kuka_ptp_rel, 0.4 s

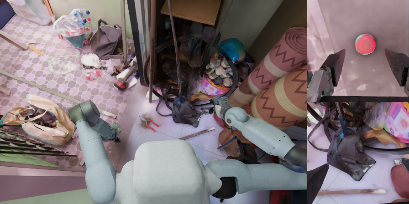R joints -46 -7 -11 125 96 -30 18, 420 -345 441, 54 12 -83, 27 -96 3, 101. L joints -21 -67 144 -85 -123 2 -3, 320 322 97, 0 1 -100, -57 -82 -1, 57. Camera 25 22 1514, 39 -1 -92, -8 -100 -2

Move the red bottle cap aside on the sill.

L: PTP_REL {A1 2.43, A2 -0.48, A3 -0.65, A4 2.58, A5 -0.26, A6 -0.06, A7 0.38}
L: GRIP(56.2)
